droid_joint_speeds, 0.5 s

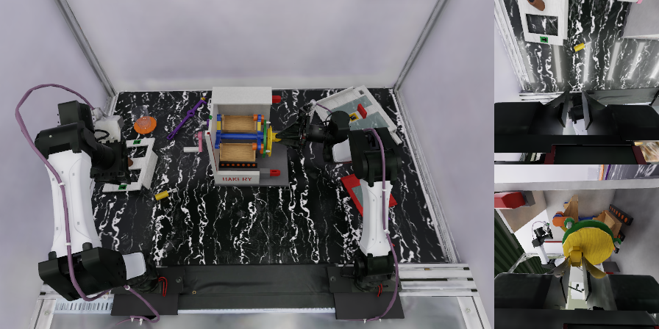R joints 6 135 69 68 -74 93, 423 -84 126, 18 98 2, -2 2 -100, 21. L joints 15 72 84 -83 10 12, 210 345 245, 36 -9 -93, 2 -99 11, 26. Camera -183 11 959, 52 1 -86, 0 -100 -1

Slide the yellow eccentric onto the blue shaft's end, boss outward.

[0.06, 0.00, 0.01, -0.01, 0.05, 0.00, 1.00, 0.00, 0.00, 0.00, 0.00, 0.00, 0.00, 0.70]
